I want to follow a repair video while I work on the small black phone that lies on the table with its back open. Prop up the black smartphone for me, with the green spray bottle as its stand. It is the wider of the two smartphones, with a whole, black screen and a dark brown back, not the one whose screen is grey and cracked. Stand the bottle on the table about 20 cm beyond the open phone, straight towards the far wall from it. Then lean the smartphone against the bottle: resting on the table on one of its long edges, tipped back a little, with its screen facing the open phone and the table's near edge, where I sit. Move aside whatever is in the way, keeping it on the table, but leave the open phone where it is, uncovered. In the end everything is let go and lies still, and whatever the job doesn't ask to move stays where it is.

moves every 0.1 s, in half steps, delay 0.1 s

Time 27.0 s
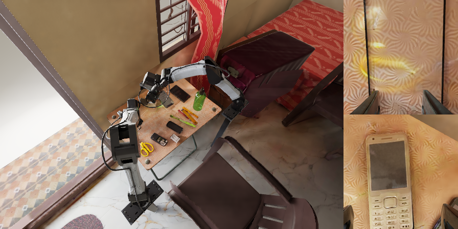C558 R468723421457589515535502594082 L439736372475595520567502574038

R588466537492522486500 L480506534512502506500
R592470535490522486505 L484510526510502504500
R592470531490522486500 L484514518506502504500
R592470531490522486505 L486516514
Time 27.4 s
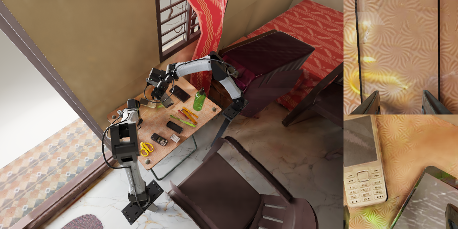C558 R479722426465592516545502589088 L438737375473593525567500574038

R592468529490520488500 L488518510
R592470527490520486500 L488518510500506502500
R594472527490520486500 L486518512500510500500
R592472525488520486506 L482518516500520500500
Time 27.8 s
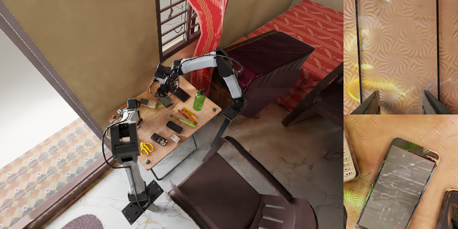C558 R489721430471594516553501585091 L438737376472592526568500573038

R596476523488520486506 L478518522498528500500
R592476521488520486500 L478516526498532498500
R586476517488518486500 L480516528498532498500
R564478508490512490500 L486516522498526498500
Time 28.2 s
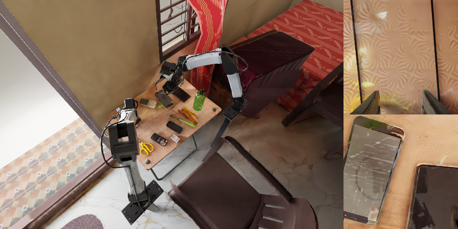C558 R502719435479596516562501579097 L434737378475592530576500565038

R558480504490510490500 L486516522498520498500
R556482502492510490500 L486516520498518498500
R556480502492510490500 L484516522498516498500
R550478502492508492500 L486516516498512498500
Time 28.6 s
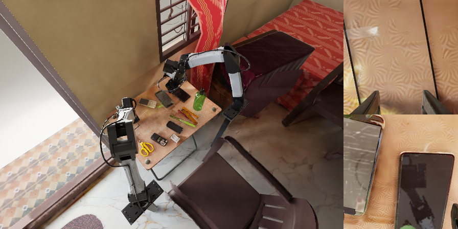C558 R507719437482597515565500576097 L433737381477592532581500559038

R546478502492506494500 L484516516498512498500
R544480500492506494500 L484516516498512498500
R544482498494506494500 L482516518498514498500
R536482496494504494500 L486516514498510498500
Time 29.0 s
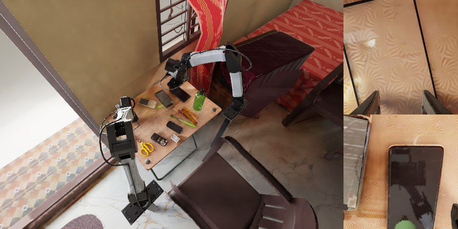C558 R509719438484598514568500574097 L432737383479592533584500555038

R538480498494504494500 L486516512498510498500
R538480500494506494500 L488516510498510498500
R540480500494506494500 L488516510498508498500
R536480498494504494500 L488516508498506498500
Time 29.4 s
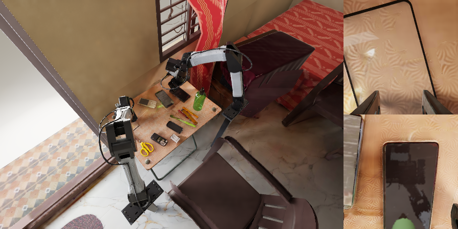C558 R511719439485598514569500573097 L431737384480592534585500552038

R532480496494502496500 L490516506
R528480494494502496500 L492516506
R528482494494502496500 L492516506
R526480494494502496500 L492516506
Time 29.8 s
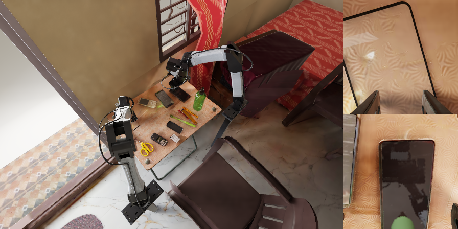C558 R512719439486598514569500572097 L430737384480592534586500551038

R526480494496502496500 L492516506
R526480494496502496500 L492516504
R526480494 L492516504
R526480494 L492516504
R526480494 L492516504
R526480494 L492516504
R526480494 L492516504
R522484496 L494516502
R516492498 L494516502
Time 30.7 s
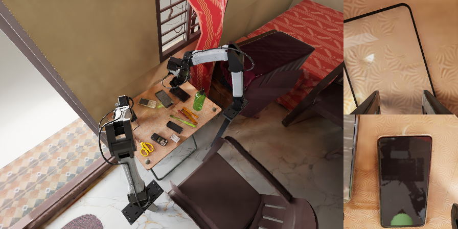C558 R513717438486598513569500572097 L430737385480592534586500551038

R510502498 L494516500
R506506498 L494516500
R504506498 L494516500
R504506498 L494516500
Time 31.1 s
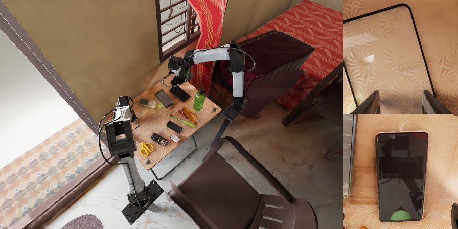C558 R515716438487598512570500572097 L430737385480592534586500551038

R504504498 L494516500
R502504498 L494516500
L494516500
L494516500
L494516500
L494516500
R500512500 L494506500
R500520500 L494494500
R500544502 L498468500
R498562504500502502500 L502444500500504498500
R492578506500504502500 L516428506506508500500
